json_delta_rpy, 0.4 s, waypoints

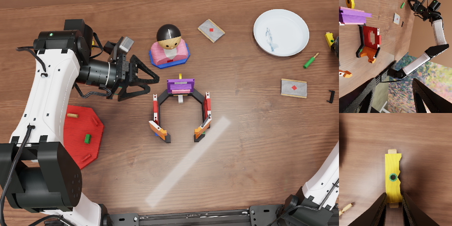R 513 -514 18, 47 4 -88, 5 -100 -2, 22. L 315 92 243, -6 -89 -45, 7 -46 89, 50. Camera 30 52 850, 33 0 -94, -6 -100 -2

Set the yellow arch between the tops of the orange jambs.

{"right": {"position": {"x": -9.2, "y": 24.3, "z": 57.4}, "rotation": {"roll": 1.1, "pitch": -2.7, "yaw": 9.7}, "grip": 0.00}, "left": {"position": {"x": -9.4, "y": -2.7, "z": -4.4}, "rotation": {"roll": 0.1, "pitch": 2.6, "yaw": 1.0}, "grip": 0.55}}
